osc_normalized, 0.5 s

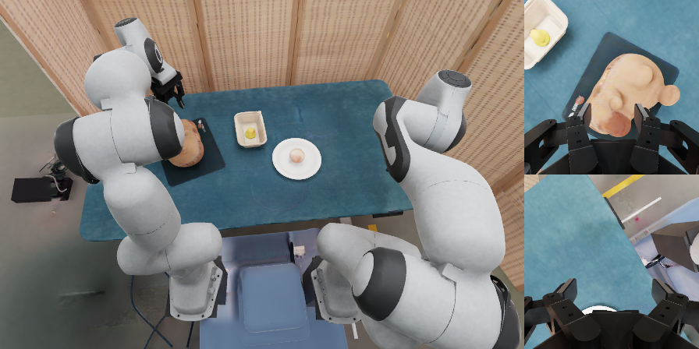R 300 -386 307, 0 0 -100, -90 43 0, 85. L 536 348 246, -11 -20 -97, -80 60 -3, 50. Camera -193 20 1086, 48 0 -88, 2 -100 1

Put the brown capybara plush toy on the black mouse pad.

[0.000, 0.000, 0.000, 0.000, 0.000, 0.000, -1.00, 0.000, 0.001, 0.003, 0.004, -0.002, 0.001, -0.18]
